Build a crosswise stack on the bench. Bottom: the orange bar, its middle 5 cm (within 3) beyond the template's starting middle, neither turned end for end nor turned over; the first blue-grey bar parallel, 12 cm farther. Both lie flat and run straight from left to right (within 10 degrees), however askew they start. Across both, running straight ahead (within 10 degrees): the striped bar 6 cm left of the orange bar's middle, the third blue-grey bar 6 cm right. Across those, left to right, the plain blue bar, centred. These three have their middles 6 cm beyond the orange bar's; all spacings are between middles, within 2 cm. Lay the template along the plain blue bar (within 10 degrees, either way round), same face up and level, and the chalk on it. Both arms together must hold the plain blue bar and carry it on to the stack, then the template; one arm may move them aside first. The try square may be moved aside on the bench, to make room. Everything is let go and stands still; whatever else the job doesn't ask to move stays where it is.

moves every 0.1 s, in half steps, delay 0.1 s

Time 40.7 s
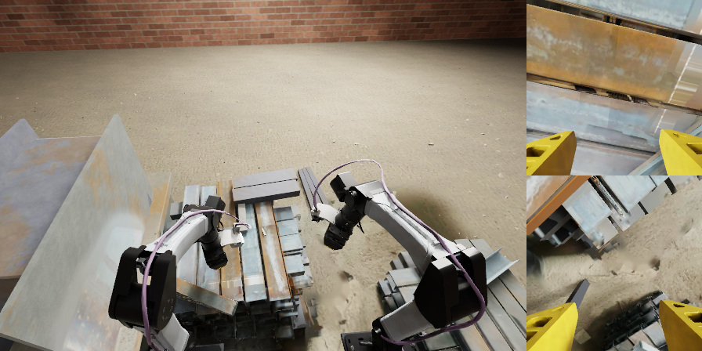C545 R554676353482598509548501588059 L460697348505600504541502409059

L533500567501438492500
L532500569501438492500
L532500569501438492500
L532500569501438492500
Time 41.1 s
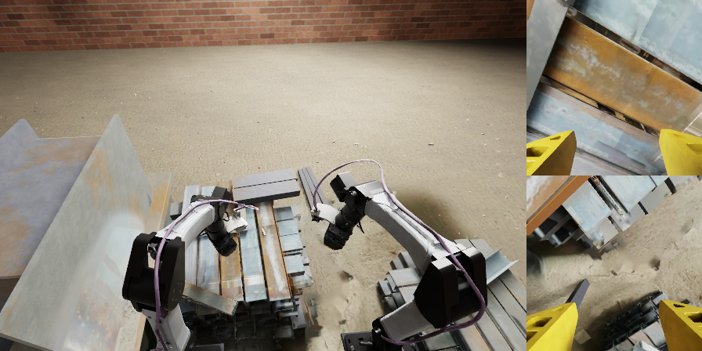C545 R554676353482598509548501588059 L464697360505600508568502427059

L532500569501438492500
L531502566501438494500
L529504564501438496500
L527506564500436498500
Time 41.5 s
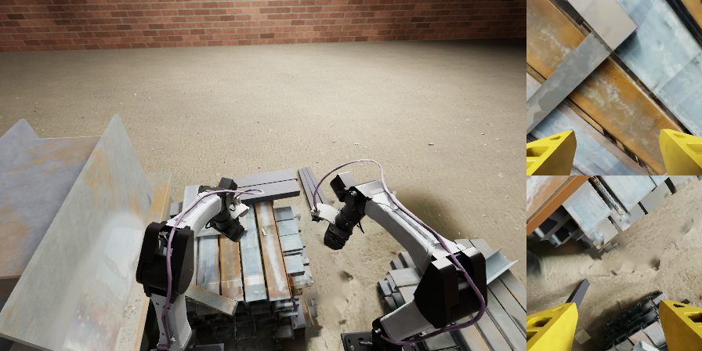C545 R554676353482598509548501588059 L469696371507599512586501449059

L523506563500436498500
L521506563500436500500
L518506560500436502500
L516508558500440502500
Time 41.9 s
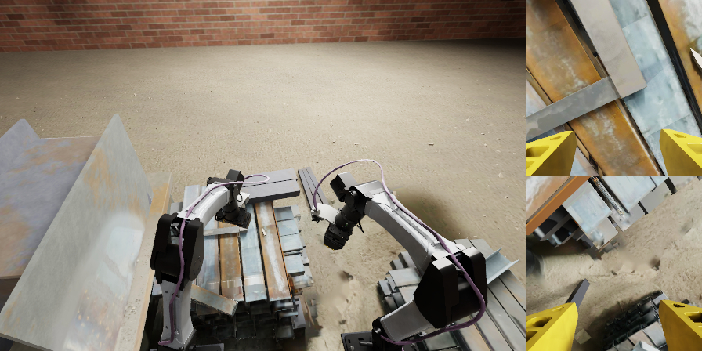C545 R554676353482598509548501588059 L474696380506599516596499472059

L514510549497444504500
L507512538497452504500
L503518527495462505500
L501524518495470505500
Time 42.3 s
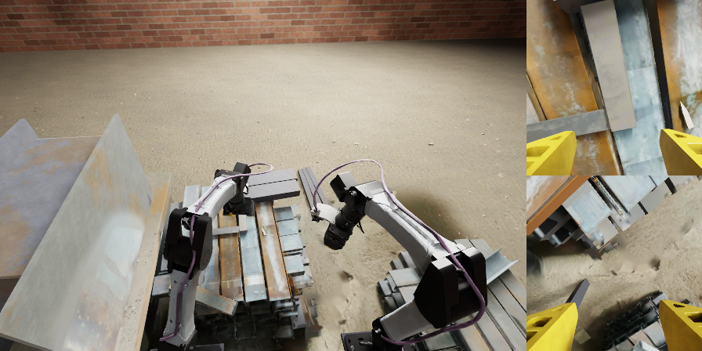C545 R554676353482598509548501588059 L477696389504598518600497496059

L499526516495474507500
L499528514497478508500
L498524512497484506500
L497524508497488506500
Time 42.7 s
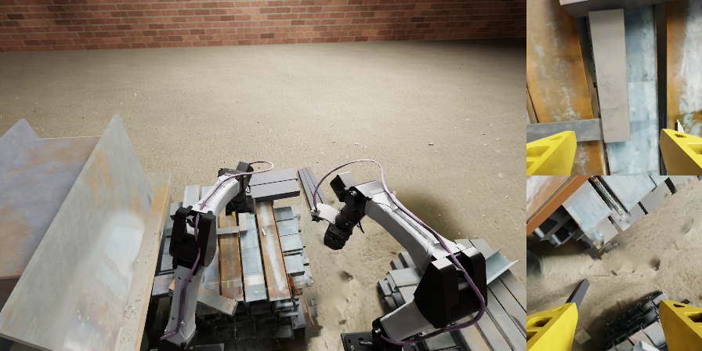C545 R554676353482598509548501588059 L478698391501598517600498507059

L497526508499492506500
L495528507499494506500
L495526505499496506500
L495526503497496506500
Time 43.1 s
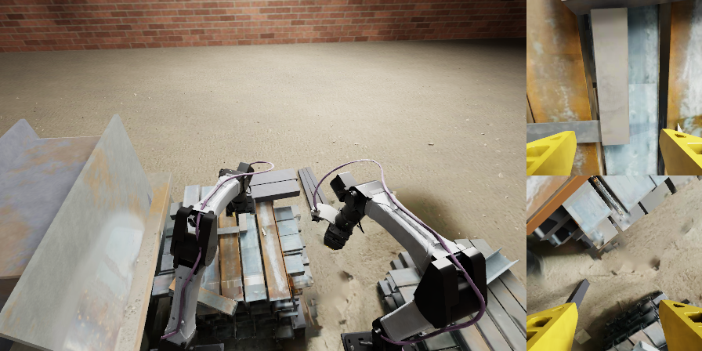C545 R554676353482598509548501588059 L478699392501598517600497509059

L494528501497496508500
L494528499497496508500
L494528499497496508500
L494528499497498508500
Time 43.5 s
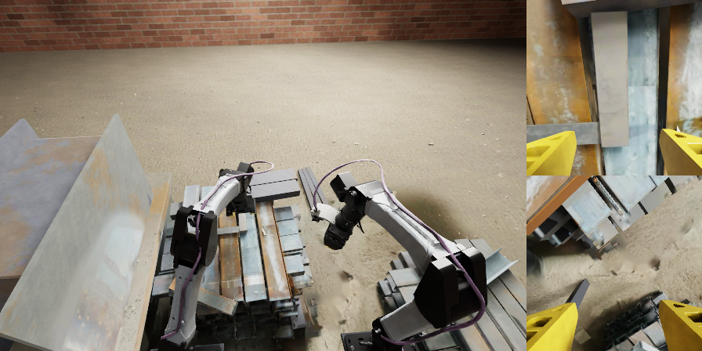C545 R554676353482598509548501588059 L478699392501598518599498510059

L496524499495498505500
L496516499
L498504500
L500494502
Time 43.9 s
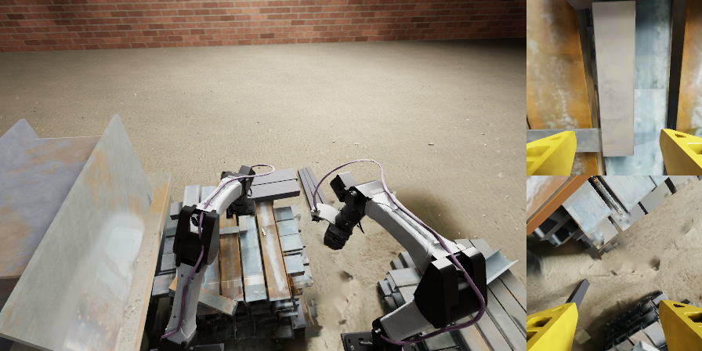C545 R554676353482598509548501588059 L477703392498599515599500511059

L500490502
L500490502
L502490502
L501490504
L501492504
L501492504
L500496500
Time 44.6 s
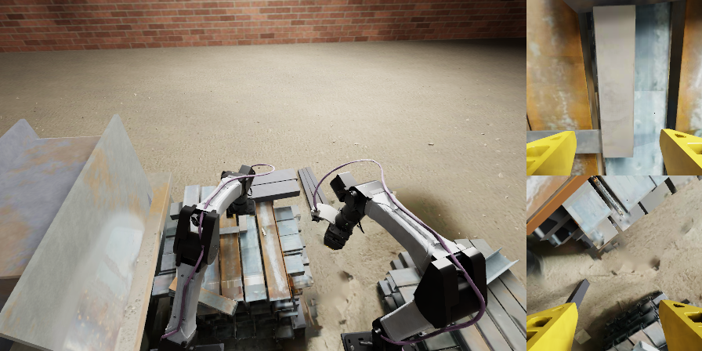C545 R554676353482598509548501588059 L477703392498599516599500511059

hold
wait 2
L500516498
L500530498
L499540496
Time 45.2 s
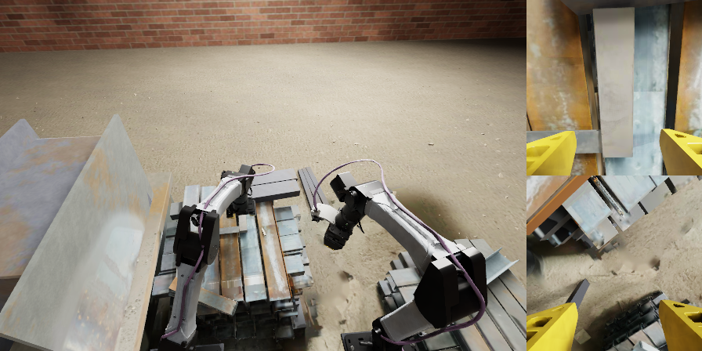C545 R554676353482598509548501588059 L477703392498599516599500511059

L498542498
L500538500
L502534502
L502534500
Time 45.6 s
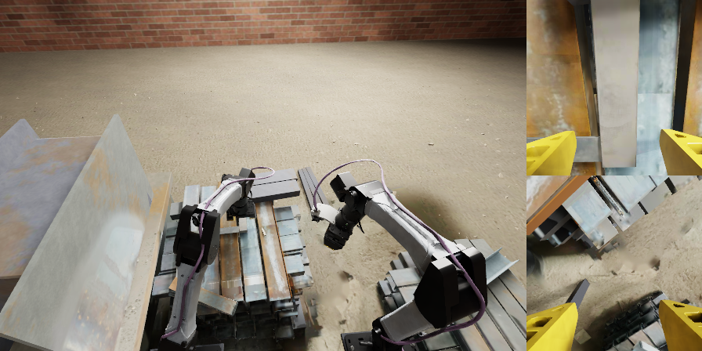C545 R554676353482598509548501588059 L477707392498599516599500511059

L500536500
L500540498
L499544496
L499540496
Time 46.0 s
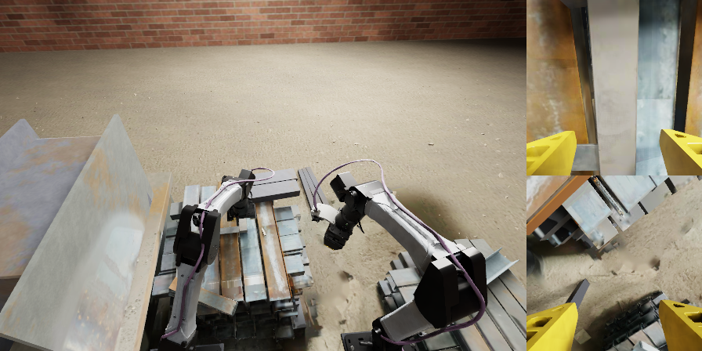C545 R554676353482598509548501588059 L477708392498598518599500511059

L499536494
L499530496
L499528494
L499528494
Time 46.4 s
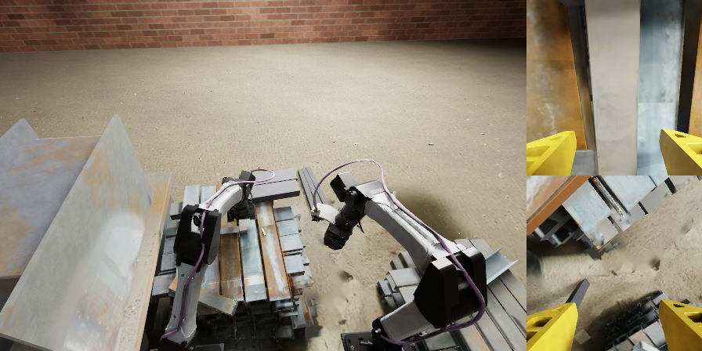C545 R554676353482598509548501588059 L477709392498598518599500511059

L497528493
L497524493
L499516496
L500506498
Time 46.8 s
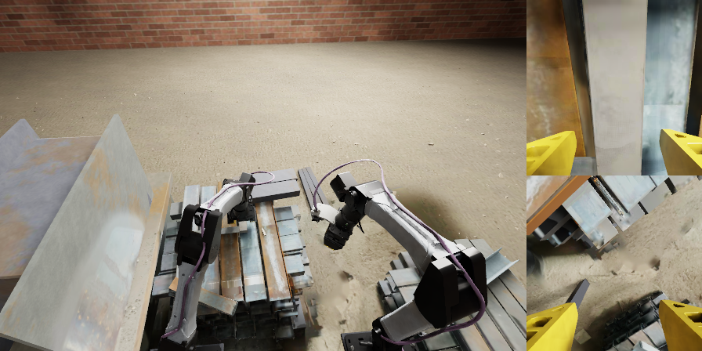C545 R554676353482598509548501588059 L477712392498599516599501511059

hold
hold
hold
L502496500
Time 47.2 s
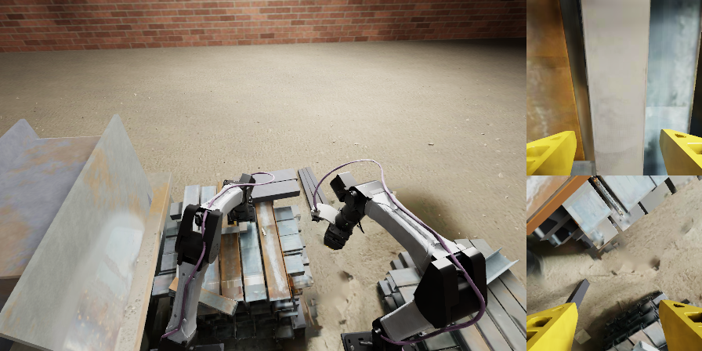C545 R554676353482598509548501588059 L477713392498599516599501511059

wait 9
L502496502
L502496502
L502496502
L502496502
L500496502502500500460
L500496502502500500460
L500496502502500500460
L500496502502500500470
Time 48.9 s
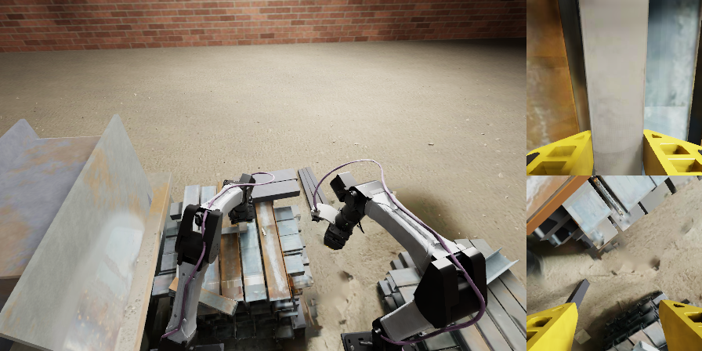C545 R554676353482598509548501588059 L477713392498599516599500511032

L500498500502500500470
L498498500500500500470
L498486500
L498474500
L500442502
L502410502
L499384506
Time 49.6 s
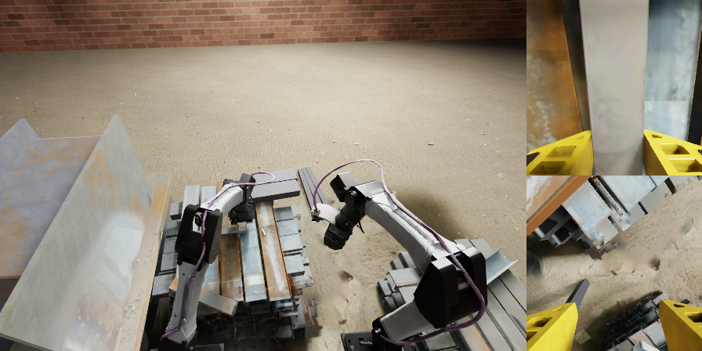C545 R554676353482598509548501588059 L477712390497599513599501511032

L496372511510500500490
L476390496510500500490
L457410478508500499490
L432426472510500500490
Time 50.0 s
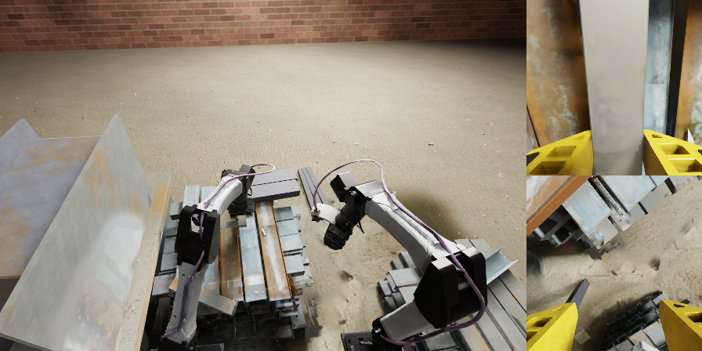C545 R554676353482598509548501588059 L477702390498599512599501511032

L412436472511498498490
L430442492514500499490
L442446530516500499490
L452450563519504497490
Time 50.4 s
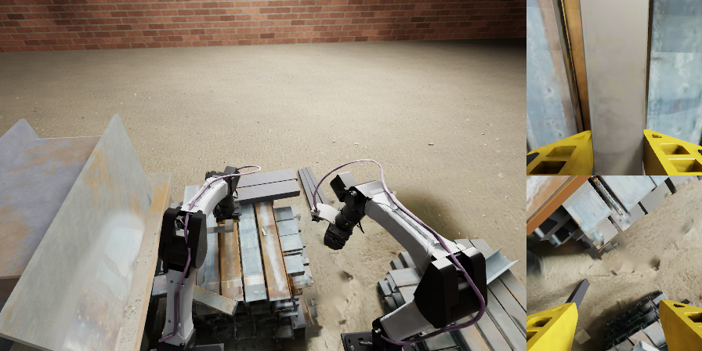C545 R554676353482598509548501588059 L463699383497600507599502514032

L466450587519506497490
L473464605516504499490
L479482584510502500490
L487492552
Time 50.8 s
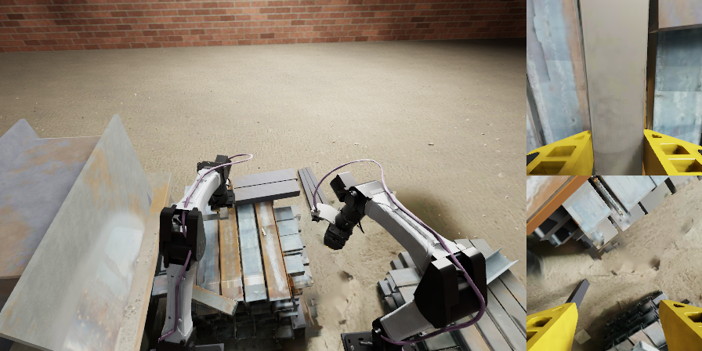C545 R554676353482598509548501588059 L459694398498599516599500512032

L493508519
L496518509
L496534509506502501490
L496546513508502499490
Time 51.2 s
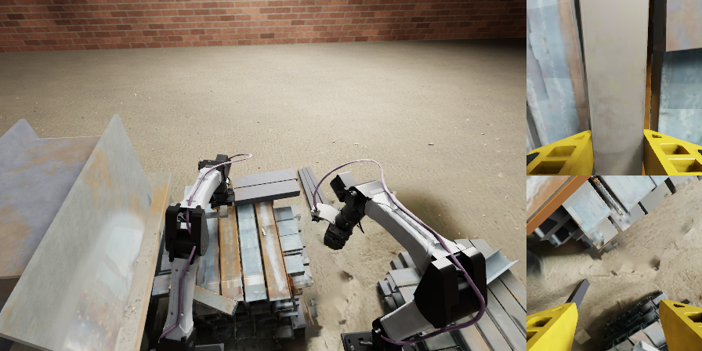C545 R554676353482598509548501588059 L459700398498599511599501511032

L496538522512502500490
L499516530516500499490
L498506536518500499490
L498506534516500499490
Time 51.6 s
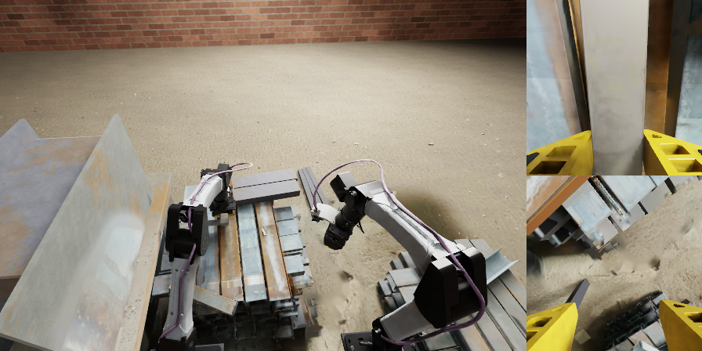C545 R554676353482598509548501588059 L459708396498600509599501511032

L497508526514500499490
L496506522512500500490
L496500520510500500490
L496490524510500500490
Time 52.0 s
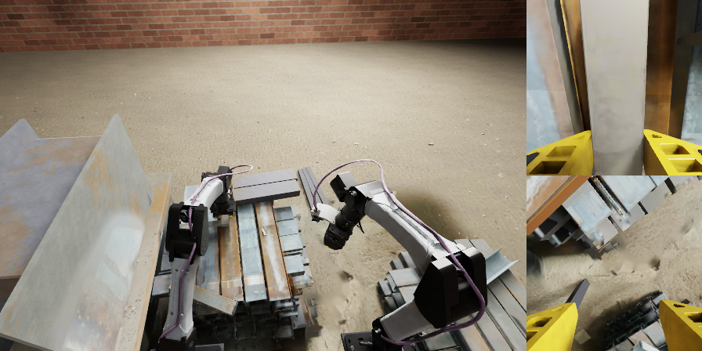C545 R554676353482598509548501588059 L459711397498599511599501511032

L498492524512500500490
L498498524510500500490
L496504522510500500490
L496510520508500499490
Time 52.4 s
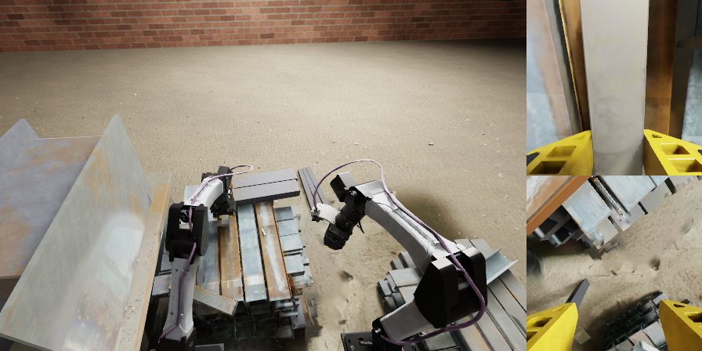C545 R554676353482598509548501588059 L459711398498599512599501511032

L497510518508500499490
L497504518508500499490
L497502518508500499490
L496500513506500499490
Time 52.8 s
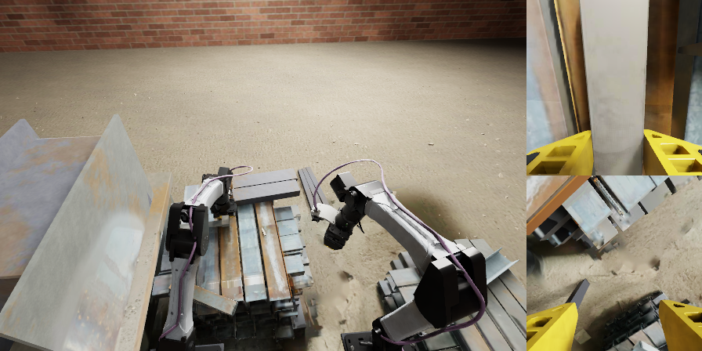C545 R554676353482598509548501588059 L459713399498599514599500511032

L496500511
L496498509
L495498507
L497498506
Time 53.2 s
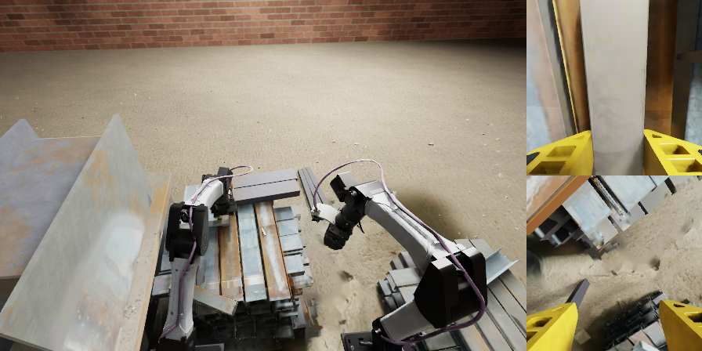C545 R554676353482598509548501588059 L459713399498599515599500511032

L497498504
L500496502
L500496502
hold
L502498502502500500514
L500498502502500500514
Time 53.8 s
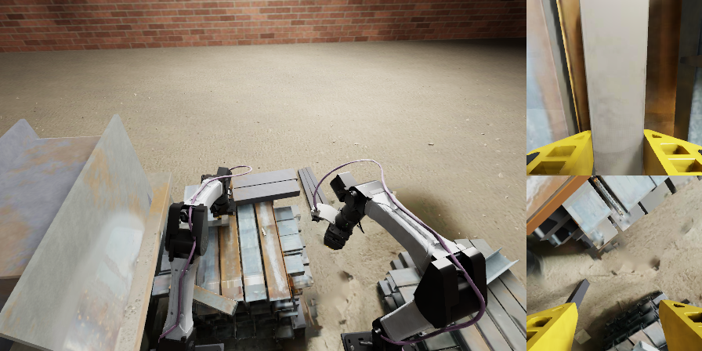C545 R554676353482598509548501588059 L458713400498599516599500511032

L500496502502500500512
L499498494
L499500492
L499500492
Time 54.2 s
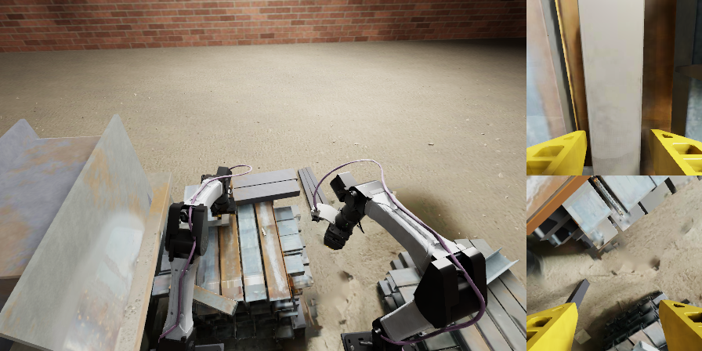C545 R554676353482598509548501588059 L459713401499598518599499511044

R486508508500506500500 L499486492
R471514515502510502500 L499474492
R448526527502520502495 L499454494
R430534536503524505495 L500432498
R423538543505530505500 L500418502
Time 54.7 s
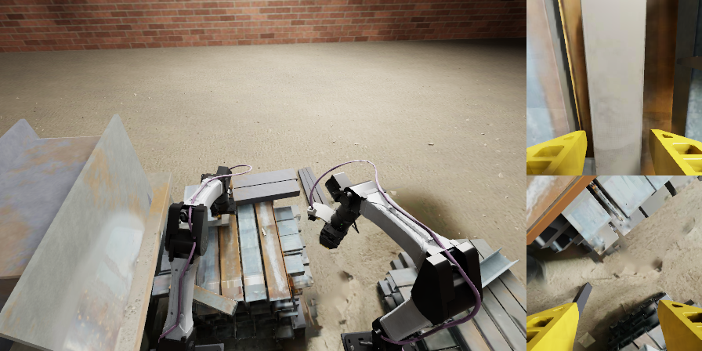C545 R550679355482598508552502585056 L458711400499599516599500511044

R444524539507526505500 L500434500
R446520543509528504491 L499442492498502502500
R439518546509528504491 L499450482496504501500
R424526549509530506495 L497446481496508501500
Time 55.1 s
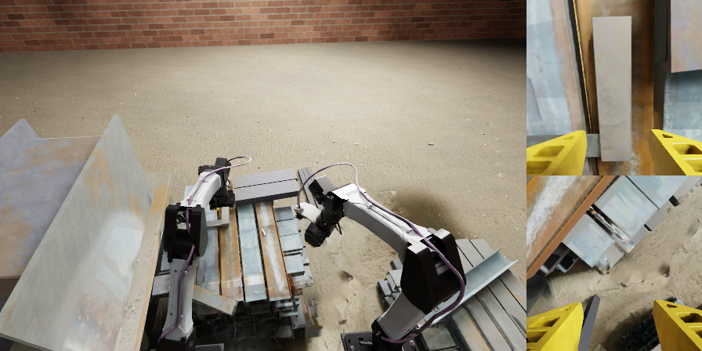C545 R541684359482598511561503579049 L459701401499598518599499510044

R438522542507526505500 L499452484496506501500
R440522542509528506491 L498458477498514502500
R435520547511530504491 L498470467498520500500
R422526551511532506495 L496478457496528499500
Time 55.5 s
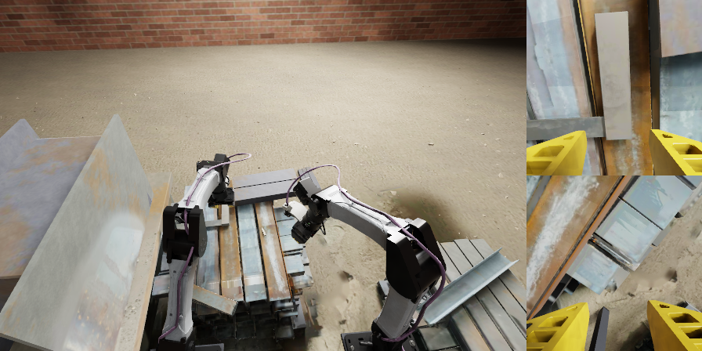C545 R532689364482597514570502572040 L458696399499599517600500506044

R436522541509526504500 L498486465496524499500
R438522542509528504491 L499494469498526498500
R437522546511530504491 L502502466496528497500
R424526551511532506495 L502504458496532497500
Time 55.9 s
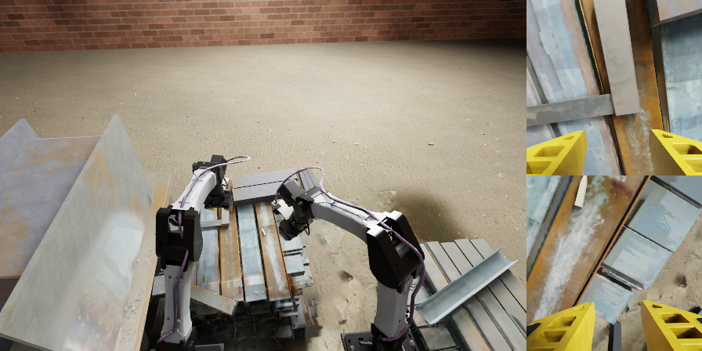C545 R521694369483597518577502563031 L457693393499599515600502494044

R438524540509526504500 L503498472499526496500
R438520540509528504500 L503496472501530496500
R433514543511530504500 L503496470501532494500
R422514549511532504500 L503500460499536496500
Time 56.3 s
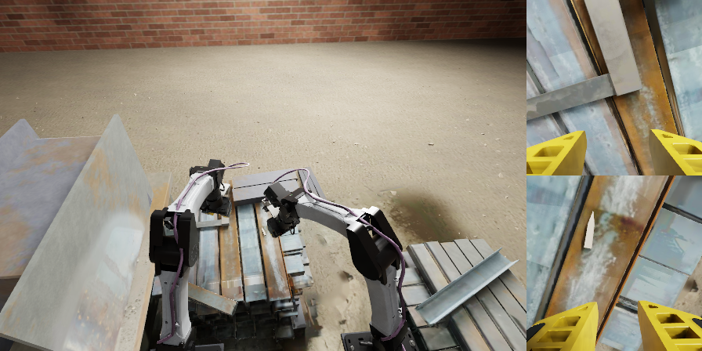C545 R511699374484596522584502553029 L456693386500599513598502480044

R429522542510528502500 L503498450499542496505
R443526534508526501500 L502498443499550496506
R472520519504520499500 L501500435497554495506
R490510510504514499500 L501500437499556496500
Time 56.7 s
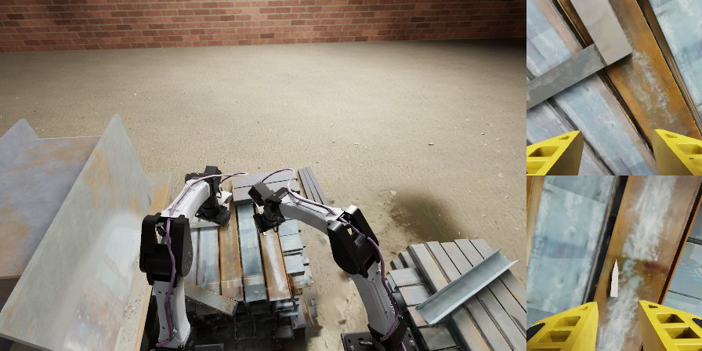C545 R500702380485595528590502543029 L455693376502600510591502458050

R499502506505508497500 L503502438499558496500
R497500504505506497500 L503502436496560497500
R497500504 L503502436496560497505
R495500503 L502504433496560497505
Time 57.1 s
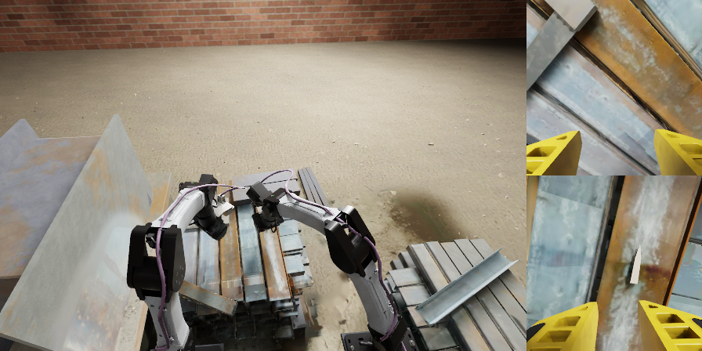C545 R500703381486595529592502540029 L453693365504600507576502435053

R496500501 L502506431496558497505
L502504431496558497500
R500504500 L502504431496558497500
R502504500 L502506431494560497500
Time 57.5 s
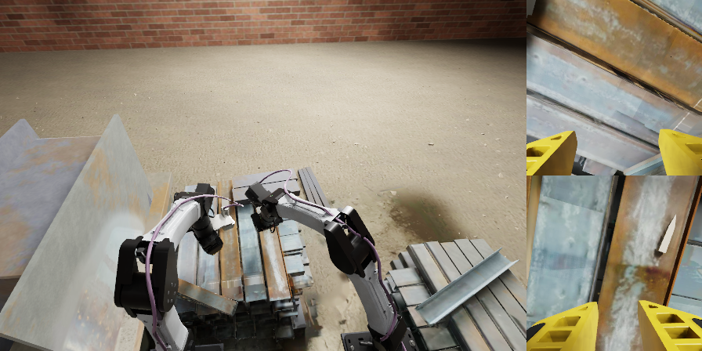C545 R499702381487594530592500539029 L452693355504600506558503418058

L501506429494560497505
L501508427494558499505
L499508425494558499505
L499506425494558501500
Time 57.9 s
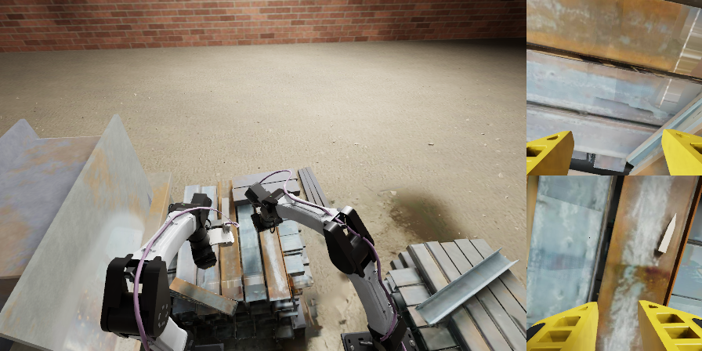C545 R499703381487594530592500539029 L451693343504600504529503404064

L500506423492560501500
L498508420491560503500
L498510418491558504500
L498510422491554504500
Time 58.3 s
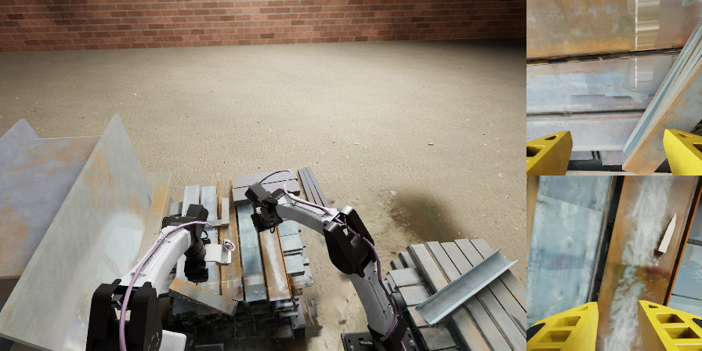C545 R499703381487594530592500539029 L450692334503600505506505400065

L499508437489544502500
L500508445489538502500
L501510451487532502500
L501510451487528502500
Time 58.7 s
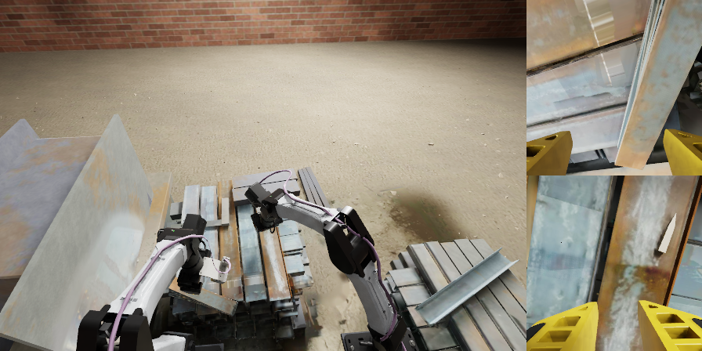C545 R499703381487594530592500539029 L449692327502600505485505401065

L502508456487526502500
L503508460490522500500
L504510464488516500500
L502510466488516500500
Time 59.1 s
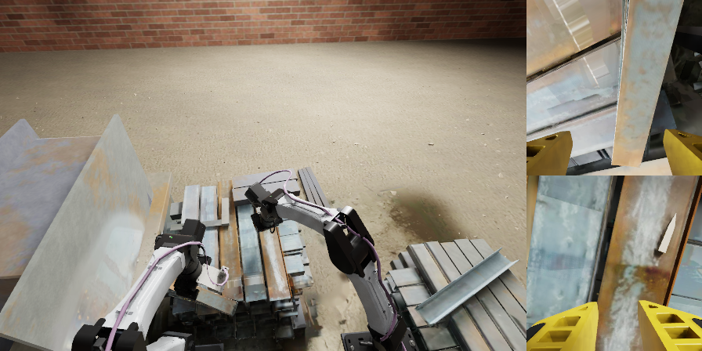C545 R499703381487594530592500539029 L449692322501600505474505404065

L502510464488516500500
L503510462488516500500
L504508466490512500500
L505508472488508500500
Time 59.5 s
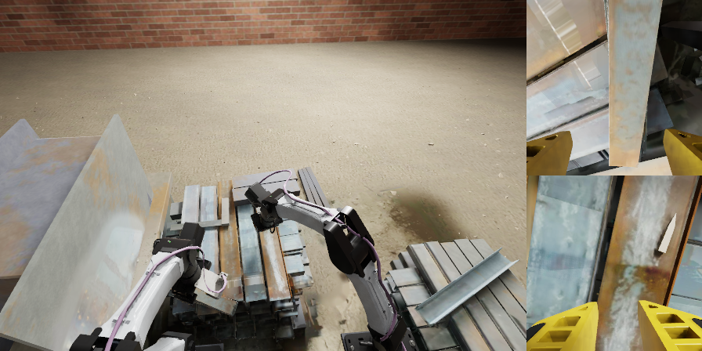C545 R499703381487594530592500539029 L448692320501600505468505405065

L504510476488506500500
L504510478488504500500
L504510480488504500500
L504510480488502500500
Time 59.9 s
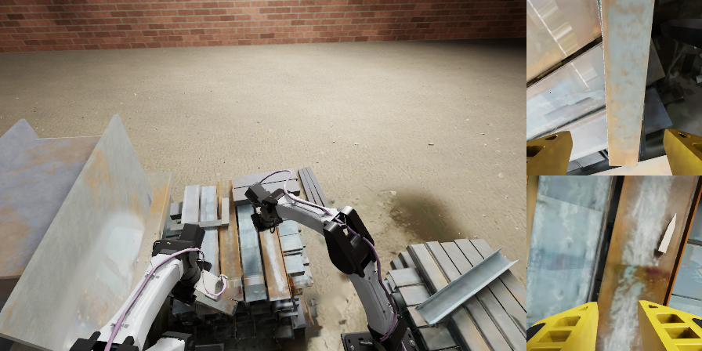C545 R499703381487594530592500539029 L448692319500600505466505406065

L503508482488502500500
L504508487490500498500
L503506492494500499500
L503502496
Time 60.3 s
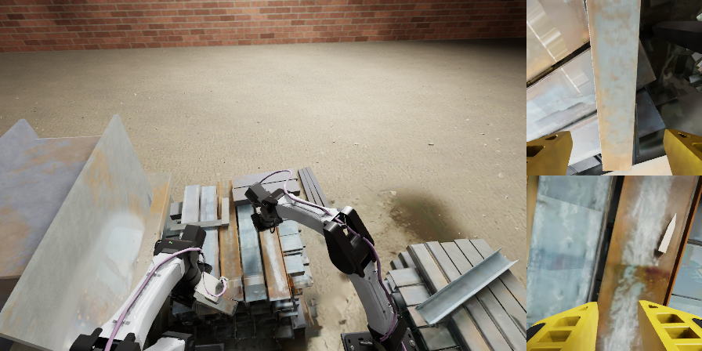C545 R499703381487594530592500539029 L448693318500600501465501406065

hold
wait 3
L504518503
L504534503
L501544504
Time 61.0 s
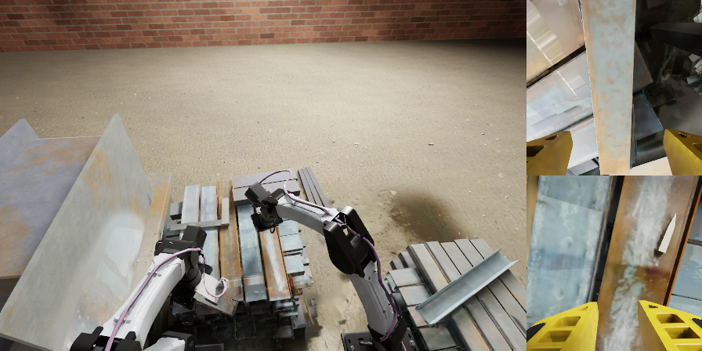C545 R499703381487594530592500539029 L449695316500600499465499406065

L502538513
L502528521509502497500
L502522523509502497500
L503514519509500497500
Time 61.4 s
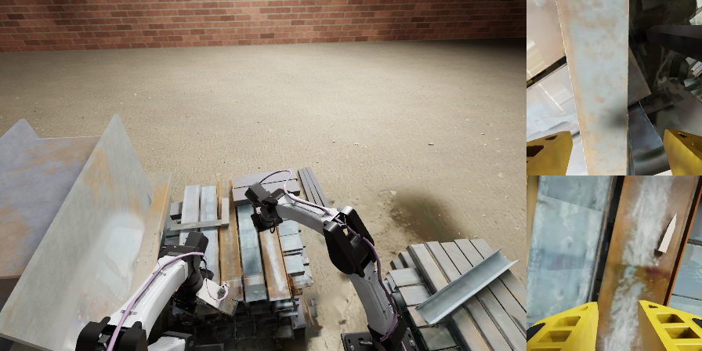C545 R499703381487595530592500539029 L449701315500600497465497407065

L503514517508500499500
L501514514506500499500
L500518512
L500520512
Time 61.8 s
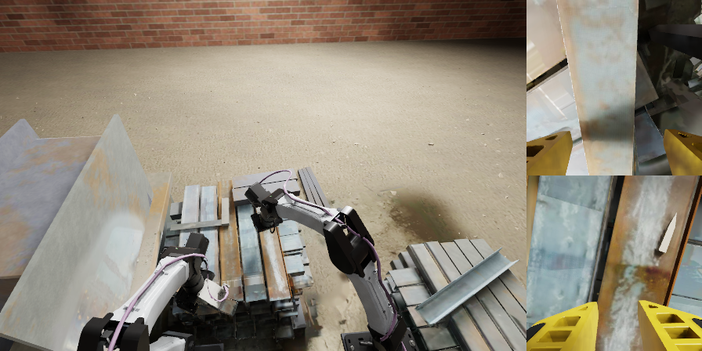C545 R499703381487595530592500539029 L449704316500600498464498407065

L500514512
L501506514506500499500
L501500514506500499500
L500500512
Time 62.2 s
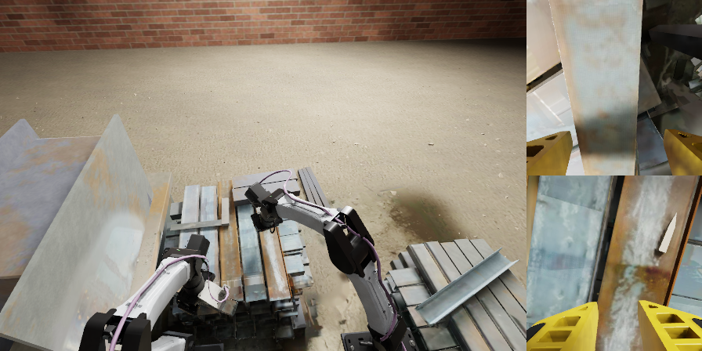C545 R499703381487595530592500539029 L449705316500600498464498407065

L500500510
L500500510
L501500508
L501500506
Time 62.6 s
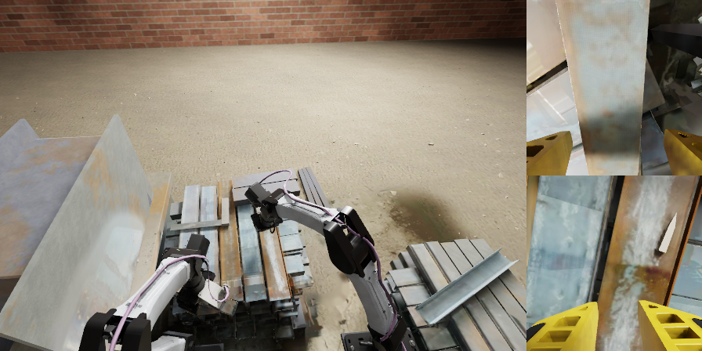C545 R499703381487595530592500539029 L449705317500600499464499407065

hold
hold
hold
hold
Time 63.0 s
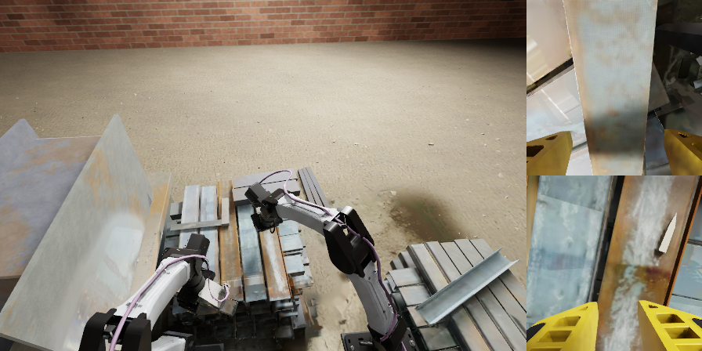C545 R499703381487595530592500539029 L449705318501600500464500407065

L500500500500500500460
L500500500500500500460
L500500500500500500460
L498500498500500500462
